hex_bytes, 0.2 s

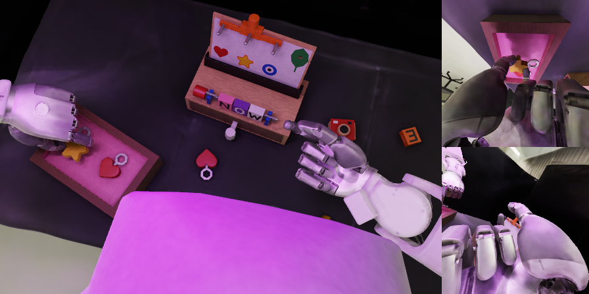R 120 584 205, -76 -57 32, 50 -82 -26, 23, tips -47 -79 197, -44 -109 196, -26 -77 97, -6 -78 92, 12 -86 82. L -283 704 213, 0 100 0, 98 0 21, 26, tips -46 79 194, -45 117 195, -27 81 94, -5 83 90, 13 89 80. Camera 794, 0 96 28, 100 0 0

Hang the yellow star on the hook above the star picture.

800800800800800800BDD80080080080080080080080080080080080080080080081D83C7F2800800800FFF800800800800800800800800800800800800800800800
